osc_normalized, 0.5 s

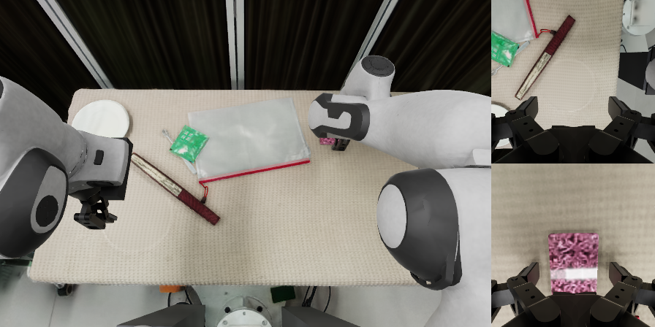R 614 -271 14, 0 1 -100, -100 1 0, 85. L 333 251 298, 0 -3 -100, -100 -1 0, 85. Camera 184 -1 864, 36 0 -93, 2 -100 0

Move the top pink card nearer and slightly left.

[-0.001, -0.001, -0.027, 0.000, 0.000, 0.000, -1.00, 0.000, 0.000, 0.000, 0.000, 0.000, 0.000, -1.00]
